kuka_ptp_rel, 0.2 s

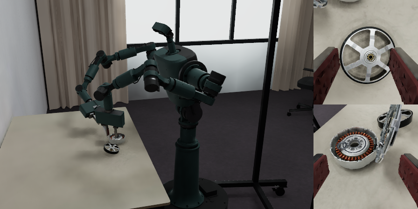R joints 0 71 146 56 -4 58 -120, 573 -85 104, -30 81 -50, 95 32 -6, 55. L joints -43 88 49 -72 32 -58 -86, 570 106 101, -9 -16 -98, -73 68 -4, 38. Base. Camera 950 1658 844, -36 -87 -34, -92 38 0

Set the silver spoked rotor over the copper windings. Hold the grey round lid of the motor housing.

R: PTP_REL {A1 0.01, A2 -0.66, A3 -0.56, A4 0.82, A5 2.03, A6 -1.19, A7 0.70}
R: GRIP(63.0)
L: PTP_REL {A1 -0.86, A2 0.98, A3 0.39, A4 -0.35, A5 1.20, A6 0.17, A7 0.09}
L: GRIP(42.8)
